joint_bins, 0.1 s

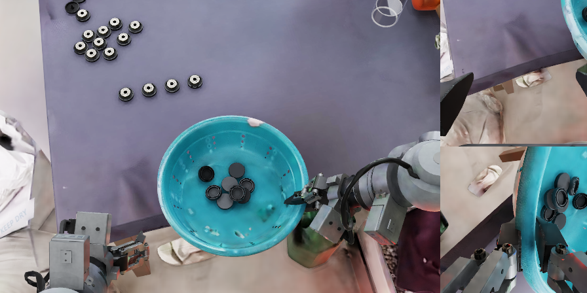R joints -48 25 -9 110 -34 24 -43, 397 -171 102, 27 52 -81, 47 66 58, 14. L joints 29 -28 39 -136 -90 24 -62, 389 145 167, 62 -16 -77, -25 -97 0, 97. Camera 104 22 1025, 42 -9 -90, -20 -98 0

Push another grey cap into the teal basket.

136 134 129 114 130 133 124 0 123 129 134 128 127 125 128 254
